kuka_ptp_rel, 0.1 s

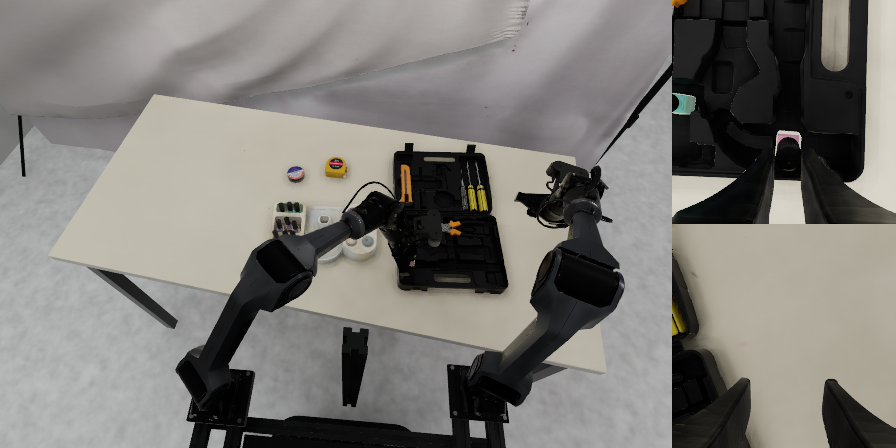R joints -23 105 -75 -1 45 1, 380 -477 136, 33 -18 -93, -46 -89 0, 40. L joints -45 132 -108 -16 54 51, 302 -153 90, 1 -37 -93, -100 4 -2, 14. Camera -132 15 962, 51 1 -86, 0 -100 -2

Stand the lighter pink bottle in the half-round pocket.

R: GRIP(40.1)
L: PTP_REL {A1 0.25, A2 -2.45, A3 0.66, A4 1.21, A5 0.91, A6 -4.43}
L: GRIP(0.0)
